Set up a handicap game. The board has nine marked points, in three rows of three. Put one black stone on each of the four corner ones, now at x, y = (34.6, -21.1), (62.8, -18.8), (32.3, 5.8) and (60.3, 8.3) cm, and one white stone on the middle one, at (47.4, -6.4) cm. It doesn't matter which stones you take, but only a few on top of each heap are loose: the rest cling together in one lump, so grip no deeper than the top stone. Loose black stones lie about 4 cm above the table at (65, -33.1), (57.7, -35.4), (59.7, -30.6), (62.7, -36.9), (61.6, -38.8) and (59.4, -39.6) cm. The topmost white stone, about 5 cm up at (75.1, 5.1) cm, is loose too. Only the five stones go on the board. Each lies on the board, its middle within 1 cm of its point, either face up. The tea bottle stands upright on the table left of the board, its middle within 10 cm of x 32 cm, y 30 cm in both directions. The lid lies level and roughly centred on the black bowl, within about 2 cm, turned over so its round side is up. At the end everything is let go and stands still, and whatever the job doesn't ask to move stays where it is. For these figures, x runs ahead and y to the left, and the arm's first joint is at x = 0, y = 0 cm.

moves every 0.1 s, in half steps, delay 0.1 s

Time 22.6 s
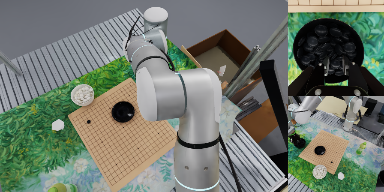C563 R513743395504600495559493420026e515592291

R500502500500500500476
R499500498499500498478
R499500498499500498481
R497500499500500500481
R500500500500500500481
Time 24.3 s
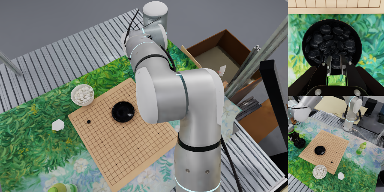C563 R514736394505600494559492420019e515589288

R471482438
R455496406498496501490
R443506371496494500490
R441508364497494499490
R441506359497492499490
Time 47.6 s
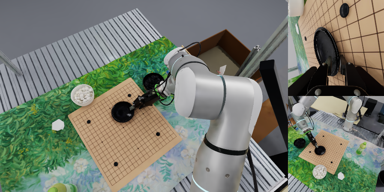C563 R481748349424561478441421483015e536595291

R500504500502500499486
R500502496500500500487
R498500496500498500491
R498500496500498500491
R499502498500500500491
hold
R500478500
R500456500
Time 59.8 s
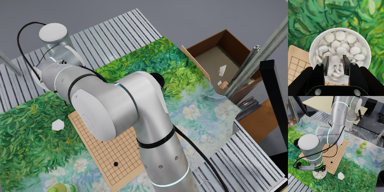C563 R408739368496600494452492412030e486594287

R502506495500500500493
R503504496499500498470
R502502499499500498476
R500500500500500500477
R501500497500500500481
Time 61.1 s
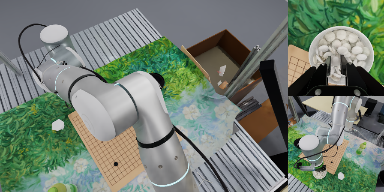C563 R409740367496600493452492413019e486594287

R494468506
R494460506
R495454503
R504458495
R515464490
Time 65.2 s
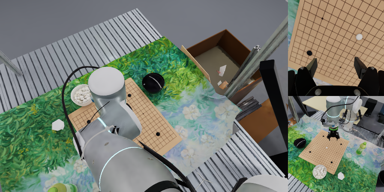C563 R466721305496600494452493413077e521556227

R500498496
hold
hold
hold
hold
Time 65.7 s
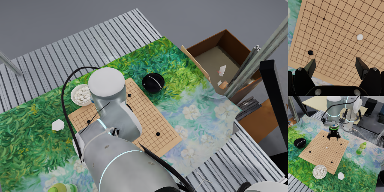C563 R466721304496600494453493412079e522556226

hold
hold
hold
hold
hold
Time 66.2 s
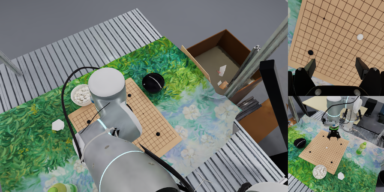C563 R466721304496600494453493412079e522556226

hold
hold
hold
hold
hold
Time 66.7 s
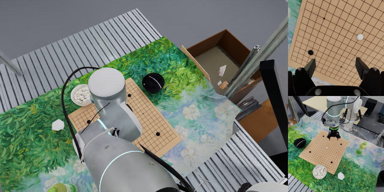C563 R466721304496600494453493412079e522556226

done
